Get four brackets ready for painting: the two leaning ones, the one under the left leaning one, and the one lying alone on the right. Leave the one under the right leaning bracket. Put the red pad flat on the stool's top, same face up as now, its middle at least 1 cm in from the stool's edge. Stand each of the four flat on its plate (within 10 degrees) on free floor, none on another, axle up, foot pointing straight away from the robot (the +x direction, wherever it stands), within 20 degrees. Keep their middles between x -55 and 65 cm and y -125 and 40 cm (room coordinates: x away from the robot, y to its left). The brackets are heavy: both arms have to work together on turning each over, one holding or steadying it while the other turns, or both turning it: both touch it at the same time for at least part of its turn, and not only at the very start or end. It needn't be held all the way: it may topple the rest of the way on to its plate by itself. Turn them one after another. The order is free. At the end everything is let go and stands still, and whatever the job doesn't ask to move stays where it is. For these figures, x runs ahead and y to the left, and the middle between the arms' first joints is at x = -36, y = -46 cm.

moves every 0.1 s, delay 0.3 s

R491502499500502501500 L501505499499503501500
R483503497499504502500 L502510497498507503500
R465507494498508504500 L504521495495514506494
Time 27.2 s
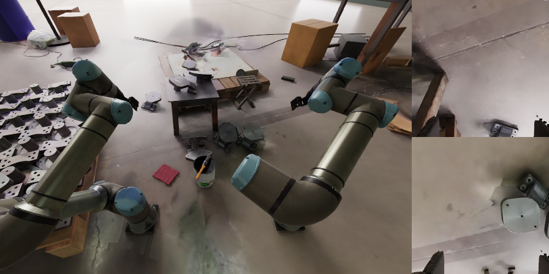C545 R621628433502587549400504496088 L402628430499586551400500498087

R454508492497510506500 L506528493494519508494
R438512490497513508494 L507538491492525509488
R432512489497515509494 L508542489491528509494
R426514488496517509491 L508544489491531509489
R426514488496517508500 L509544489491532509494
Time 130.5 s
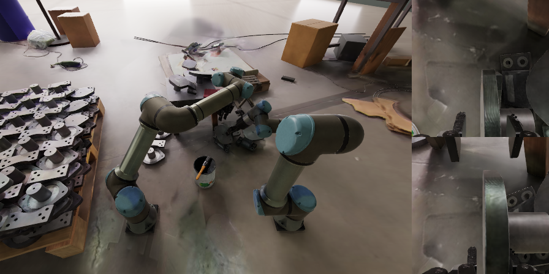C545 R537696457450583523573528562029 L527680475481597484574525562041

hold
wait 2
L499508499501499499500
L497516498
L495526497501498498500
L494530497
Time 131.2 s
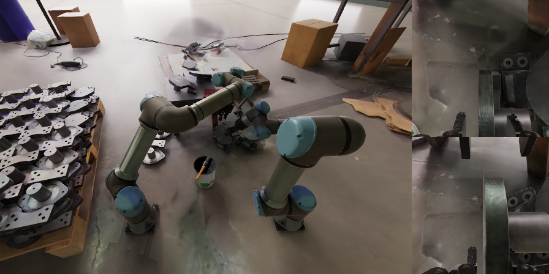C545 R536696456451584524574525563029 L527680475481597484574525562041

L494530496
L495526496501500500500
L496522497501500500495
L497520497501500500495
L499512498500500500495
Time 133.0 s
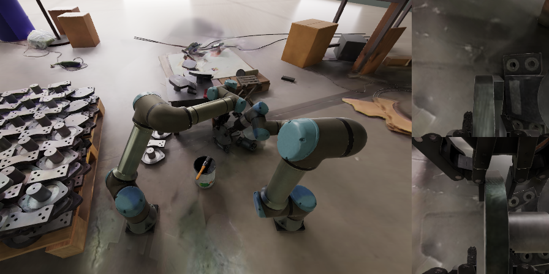C545 R535696455453585526575522563029 L523698472485598487574520564028

R482504485510500488500 L485502487510500488500
R484504487509500489500 L486501488509500489500
R488504490507500492500 L490500491507500491500
R490504492505499494500 L491500493506500493500
R498500497504500496500 L493497496504500495500
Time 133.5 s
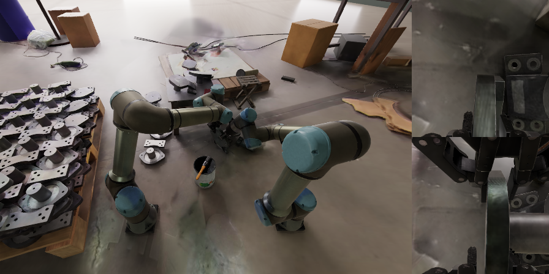C545 R528697449468587538577500564029 L517699467502600501575498566028

R504496500503500497500 L492495498503500496500
R505494500503500497500 L493492500503500497500
R501494496502499497500 L492493500503499497500
R498495493502500497500 L491493499503499497500
R497494493503500497500 L491494499502500497500
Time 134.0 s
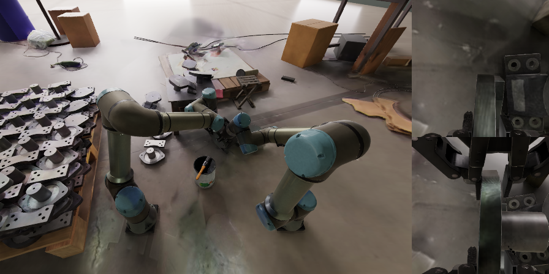C545 R525697446477586546576487564029 L513699464513599510574484565028

R497494493503500497500 L491493499503500497500
R497494494503500497500 L491494498503500497500
R497494493503501497500 L490494498503500497500
R497494493503501497500 L490494499502500497500
R498492494 L492493500
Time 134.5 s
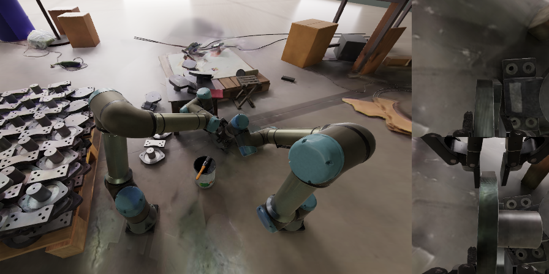C545 R525695443480585549575481564029 L509696463517597514573478564028

R500491494 L494490502
R501488493500500501507 L493486504501500500507
R502485491500500501507 L491484505500500500507
R501486491500500500513 L491485504500500500514
R501489493500500500507 L493488503500500499508
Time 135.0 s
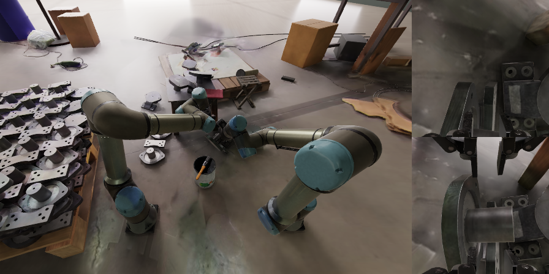C545 R524692441484584551574476563029 L506693463520597517573474564028

R500494497500500500506 L496493502500500500507
R500496499 L498496501
hold
hold
hold
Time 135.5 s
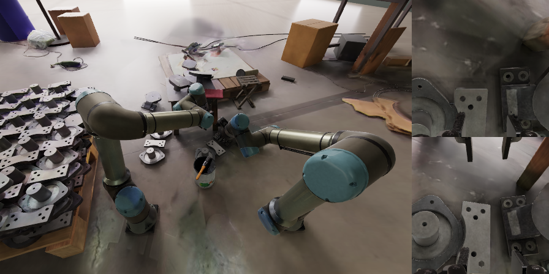C545 R525687437483584551574477563043 L503688465520597517573474564042

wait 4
R501505499496500499500 L498492501499496499500
R503510499492501498500 L496485503497493499500
R507520497484503496495 L493468506492485499500
R509527496479504495495 L490458508489481499500
R512535495472505493491 L487445510486474499500
R513539495469506492500 L486441511485472500500
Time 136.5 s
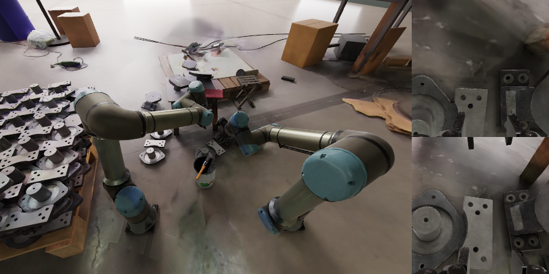C545 R526689437485588546575480563043 L502684465519597515569476569042

R512546495473506493493 L485436512485469501500
R509550496479505494500 L485437512485469502500
R505544497489502497500 L486443511486472503500
R502533499494501498500 L488448510487475503500
R500517499 L492463508491482503500
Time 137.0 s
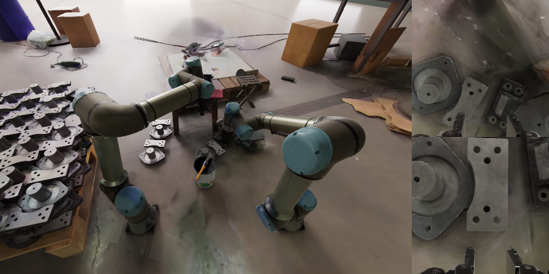C545 R531706435497600507579498562032 L496659469516599501534494594042

R500508499 L494473506494486502500
L497488503497493501500
L499495501499497500500
hold
hold
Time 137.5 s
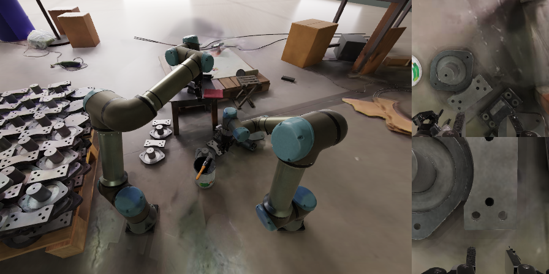C545 R532716435500600500580501560031 L491640473513599490502510599042

hold
hold
R501507501
R501514501
R501523501
R501526501
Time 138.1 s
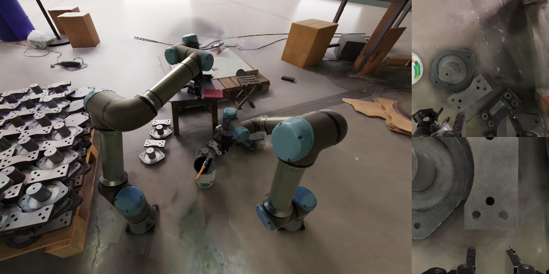C545 R532717434500600500580500561031 L491639473513599490501510599042

R501528502
R500526502
R497519505
R495513507
R495505509500498500500
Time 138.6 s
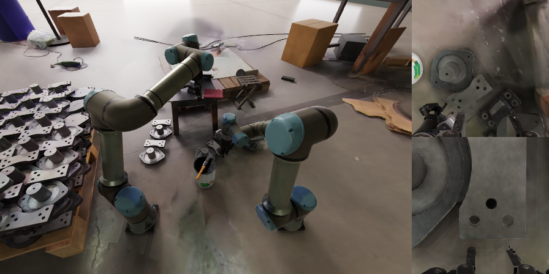C545 R532727435500600500580500560031 L491639473513599490501510599042

R497501509500496500500
R498499510500493500500
R498499514501491501500
R497499516501489501500
R497498518501488501500
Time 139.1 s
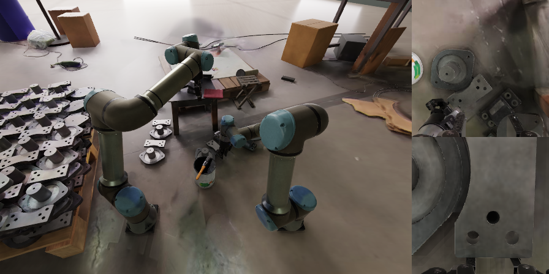C545 R531732437500600499578501562031 L491639473513599490501510599042

R495498518501488500500
R495498518500488500500
R494499517500488500500
R493498517500487501500
R493499517501487501500
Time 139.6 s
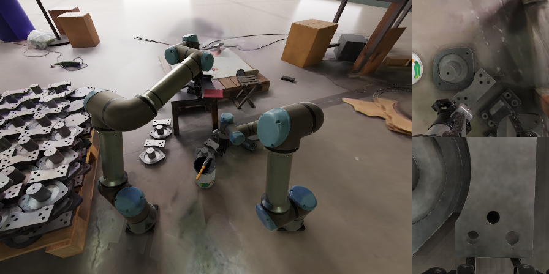C545 R529732444500600499566500575031 L491639473513599490501510599042

R493498517501487501500
R492499516500488500500
R491498515500488500500
R490499515500488500500
R490499515501487501500
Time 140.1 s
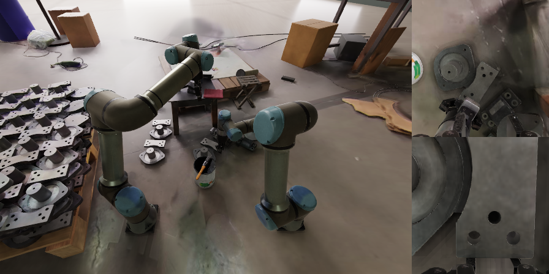C545 R527732451500600500550500587031 L491639473513599490501510599042

R489499514500487501500
R488499513500487501500
R487499513500488500500
R487499513500488500500
R487499512500488501500
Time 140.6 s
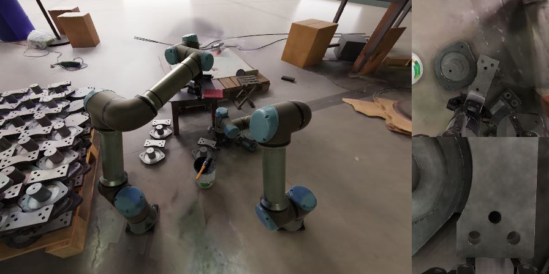C545 R524732456500600500534500594031 L491639473513599490501510599042

R487499512500487501500
R486499511500487501500
R485499510500487500500
R488499508500490501500
R490499506500492501500
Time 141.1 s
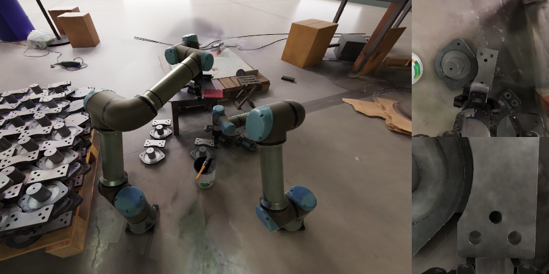C545 R519732462500600499513501599031 L491639473513599490501510599042

R497499503500496501500
R503499501
R504499500
R503498501
R500498501
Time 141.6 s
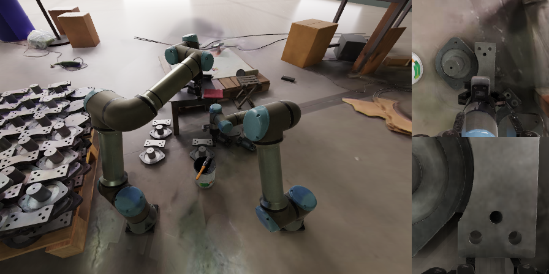C545 R515732465500600499501501600031 L491639473513599490501510599042

R500498501
R500498501
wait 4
R501491501
R501482501
R509467499502496498500
R516459498504493497500
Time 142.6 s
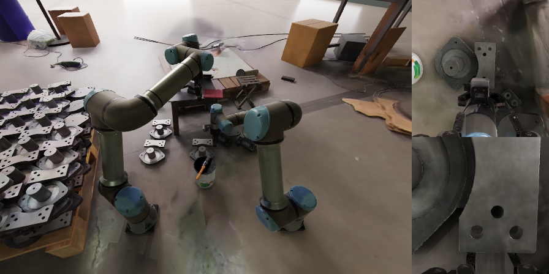C545 R516731465500600499500501600031 L491639473513599490501510599042

R535465495508483492516
R548479494510477489516
R557489492512472485526
R557489493511472485514
R557489492510472483522
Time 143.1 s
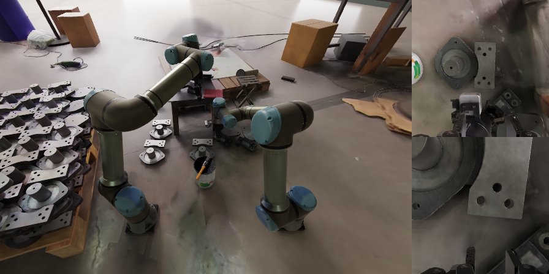C545 R524717464505600506487494599038 L491639473513599490501510599042

R558488492509473482512
R558488492508474480522
R557488492507474479512
R552500499505478481517
R547511504504483484507
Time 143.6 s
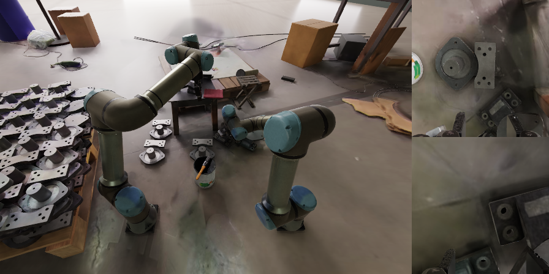C545 R547713462521594527447488584069 L491639473513599490501510599042

R532520509502491491507
R519521508501496496500
R507514506
R503508502
R500502499
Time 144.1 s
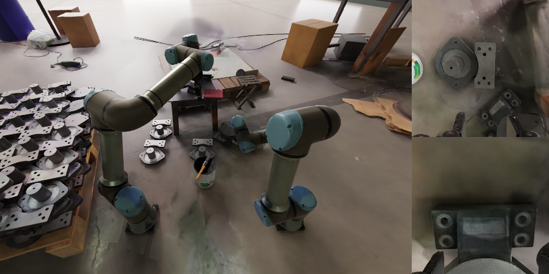C545 R570714462533584543422499562088 L491639473513599490501510599042

R500502499
R500502499
R500502499
R500502499
hold
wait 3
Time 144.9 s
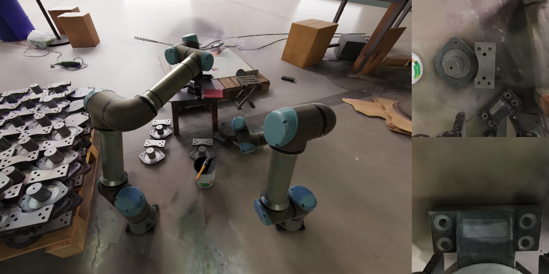C545 R571716463533584544422499562088 L491639473513599490501510599042

R502506502
R504513504
R507519506499499500500
R508520507
R508518508
R507516508
R506514508
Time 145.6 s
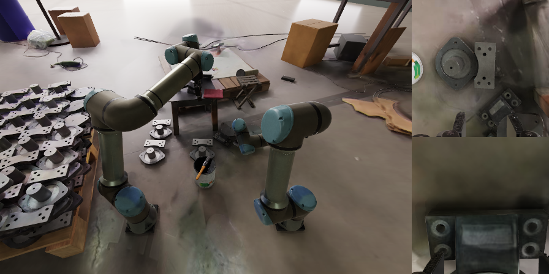C545 R573721465533584543421499562088 L491639473513599490501510599042

R505512508
R503507505
R501503503
R500500501
hold
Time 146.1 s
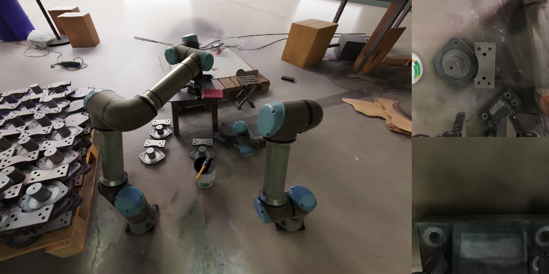C545 R576728468533584543421500562088 L491639473513599490501510599042

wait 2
R501500501500500500490
R501501501500500500490
R501500501501500500472
R500500501500500500481
R501498501498500501482
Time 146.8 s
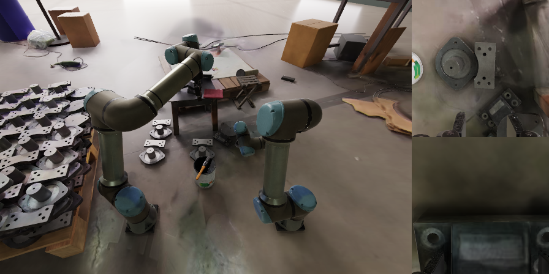C545 R576729468533584543421500562083 L491639473513599490501510599042

R501497501495500503485
R502494502493500505484
R503492503492500506484
R504493502494498505490
R504495500496495503490
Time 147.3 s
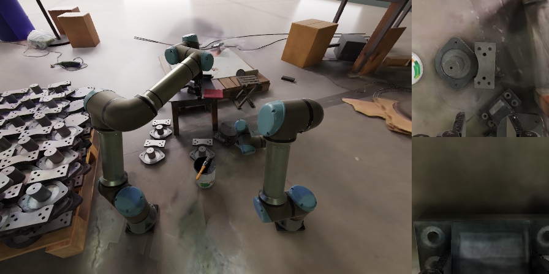C545 R576728469531586540421500561075 L491639473513599490501510599042

R506497498499490501490
R507498497500487500490
R509498496501483500490
R511498495500481500490
R512498496500479500490
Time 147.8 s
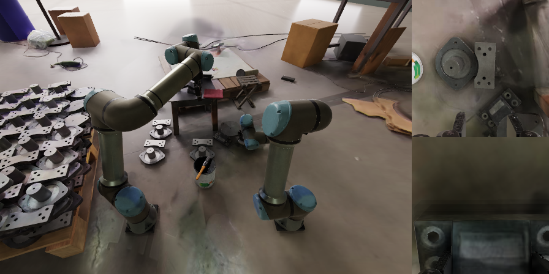C545 R578727468523591535416500555075 L491639473513599490501510599042

R512498496500478500490
R511498498501481500490
R509498499501484500490
R506498500501489500490
R505498500501491500490
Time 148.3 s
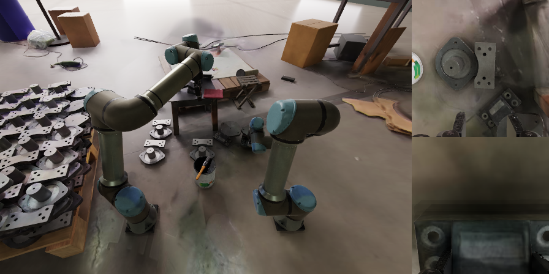C545 R583727466511591540404500527075 L491639473513599490501510599042

R503500500503495500490
R501501499506497500490
R500502499505500500514
R499502500503500500507
R499500501501500500514
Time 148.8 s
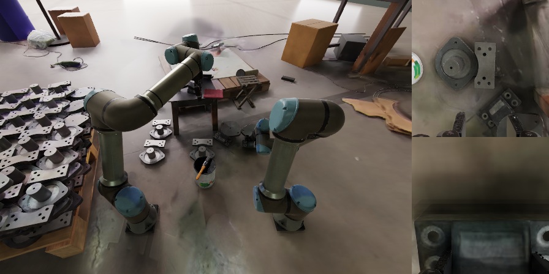C545 R585727466505590543401500512075 L491639473513599490501510599042

R499499500500500500506
R500499499500500500505
hold
hold
hold
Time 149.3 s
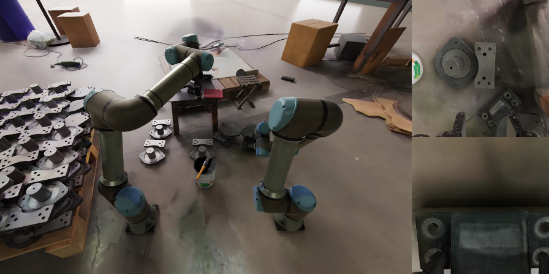C545 R585727466505588547401499511088 L491639473513599490501510599042

hold
R499493495 L508504500499500499500
R499486492 L516509500498500498500
R500469487499499501500 L533520500496500496500
R501459484499498503500 L544527499495500494500
R509447496498493512494 L558535498493500493500
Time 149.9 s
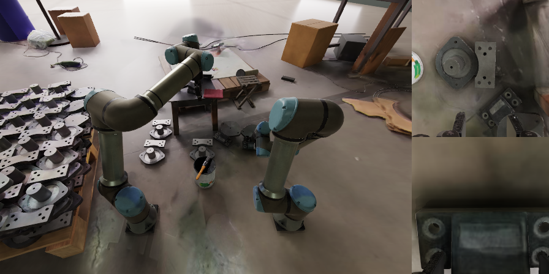C545 R585726465505588547401499511088 L493640473514598489501511599042

R516446510497488521494 L564538498493500492500
R523443524496484527489 L568541498492500491500
R523445524496483528494 L568541498492500490500
R525452525496484527490 L568542497492500491500
R525459525496484528495 L568541498492500491500
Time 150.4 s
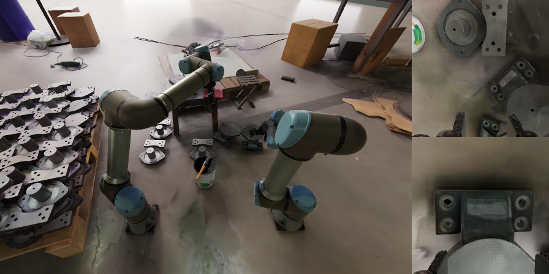C545 R589706463484589543402482501082 L515653472524595481503519598042

R525475525496484528490 L568540498492500491500
R525484525497484528495 L568540498492500491500
R525502525497484528489 L563537498493500492500
R525511525497484528494 L556533498494500493500
R525529525497484528489 L541525499495500494500
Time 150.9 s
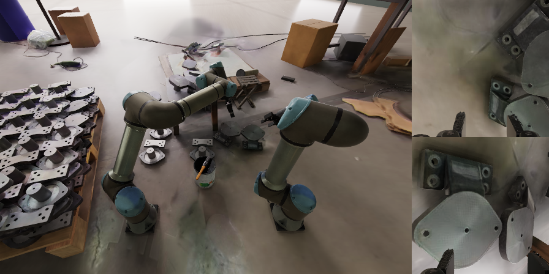C545 R599688475438574526422441481069 L546671471538587469507531595042

R526538525497484528495 L530519499497500496500
R526548524497485528490 L514510500
R526550524497485528495 L507505500
R511546519497487524492
R496540514498489521500
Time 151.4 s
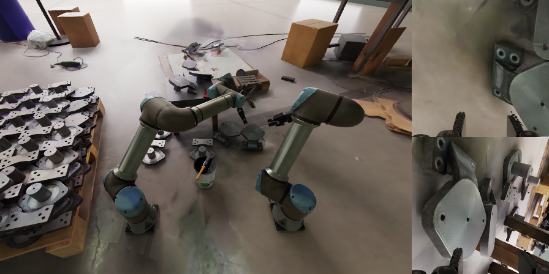C545 R611697486408539503462413469055 L566683471546581463510537592042

R481523505499494512500
R479512501500497505500
R485502499
R494500500
hold
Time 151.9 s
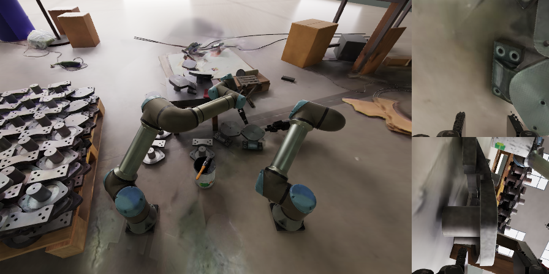C545 R612715492401508486496405469047 L567684471546581463510537592042

hold
R491499498
R482498497500501500500
R474499496499501500493
R473500496499501500493
R475502496500500500491
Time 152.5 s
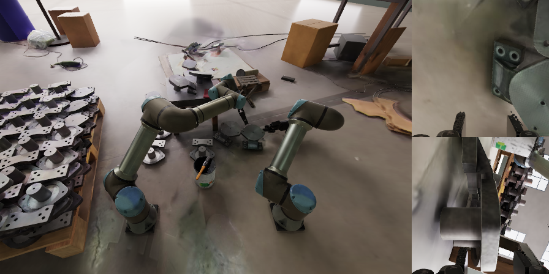C545 R608715492401509486496405469047 L567684471546581463510537592042

R477501497
R486501499
R493500500
hold
hold
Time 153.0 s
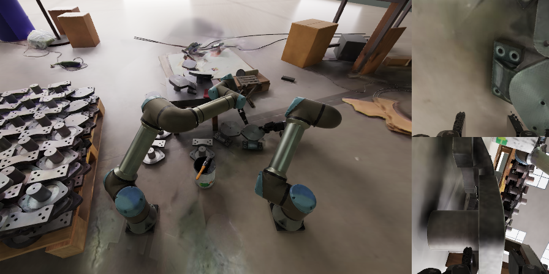C545 R597715490401508487496405469038 L568684471546581463510537592042

R499499500500500500491
R500498499500500500491
R500497498501500500492
R500495497503500500500
R499493496505500500500
R499491495506500499500
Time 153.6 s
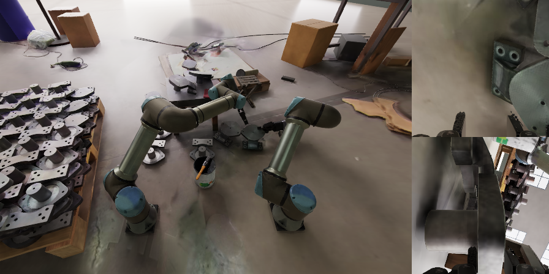C545 R596715490401509487496405469029 L568684471546581463510537592042

R499488493508500499500
R499486491509500499500
R499489493507500499500
R499489492508500499500
R499489491509500499500
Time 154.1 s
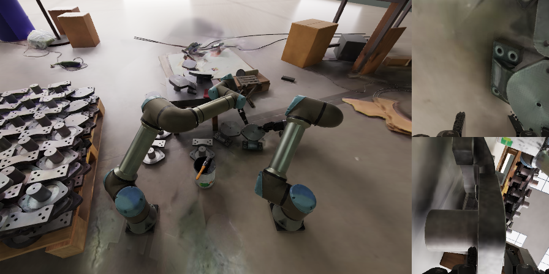C545 R596713488401510488495407462029 L568684471546581463510537592042

R499487490510500499500
R499488490510500499500
R499488489511500499500
R499488489510500499500
R499489489510500499500
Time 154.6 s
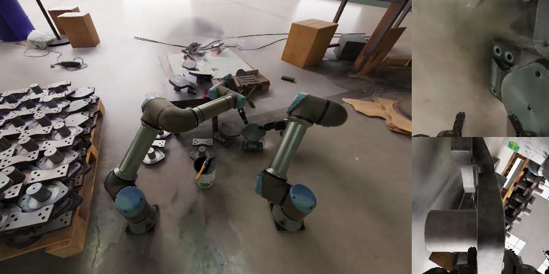C545 R595708484401514490493414449029 L568684471546581463510537592042

R499489488510500498500
R499489488510500499500
R499490488510500499500
R499490488511500499500
R499491488510500498500
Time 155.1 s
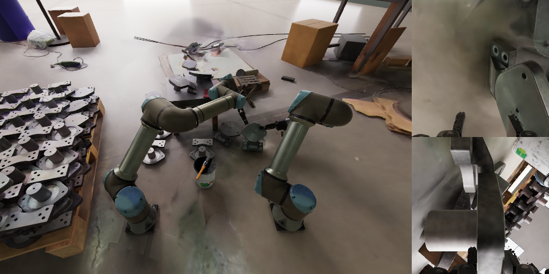C545 R595703479402517492492424435029 L568684471546581463510537592042

R498492488510500498500
R499493488509500499500
R499493487510500499500
R499495491506500500500
R499496492506500499500
